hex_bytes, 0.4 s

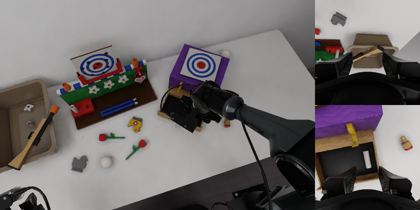R 147 687 255, 10 99 14, 83 0 -56, 46. L -343 558 -34, -30 79 54, -89 -2 -45, 55. Camera 767, 0 92 39, 100 0 0

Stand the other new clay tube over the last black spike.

7F7811919802802804AE0800800800800800800709
